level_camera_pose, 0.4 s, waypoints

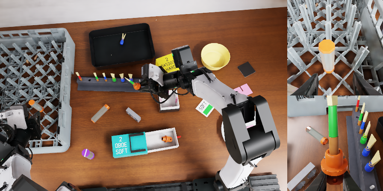R -16 787 337, -88 48 0, 0 1 100, 19. L -405 808 240, -2 53 85, 100 -4 5, 39. Camera 915, -1 93 36, 100 1 0
R496697334412548500500501600019 L399702310498553585600496505039

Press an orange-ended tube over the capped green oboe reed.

R496697334412548500500501600015 L396699311495551586600500506039
